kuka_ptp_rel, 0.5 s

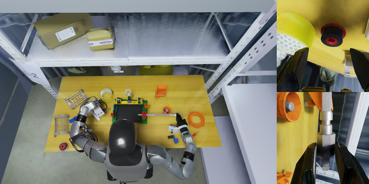R joints 18 -46 -30 -2 -42 -35 6, 255 -319 136, 94 18 -28, 27 9 96, 22. L joints -57 63 -35 17 51 -36 -60, 363 243 79, 46 9 -88, -50 85 -18, 58. Camera -82 -38 1116, 46 -2 -89, 0 -100 2

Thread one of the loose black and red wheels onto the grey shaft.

R: GRIP(0.0)
L: PTP_REL {A1 -4.19, A2 -4.49, A3 -5.50, A4 3.00, A5 8.00, A6 -1.90, A7 -0.91}
L: GRIP(58.5)
